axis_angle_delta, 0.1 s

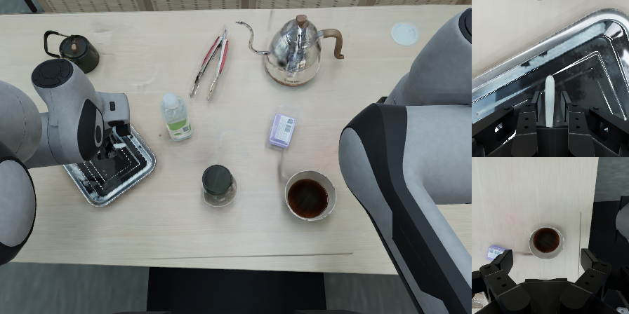R 329 -247 298, -1 -1 -100, -100 1 1, 85. L 471 298 21, 0 1 -100, -98 -19 0, 26. Camera 120 -10 894, 34 0 -94, -1 -100 0

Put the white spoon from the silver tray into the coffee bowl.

left position: 0.0 0.0 -0.1; rotation: -0.71 -0.06 -0.70 0.6; gripper: 0.0
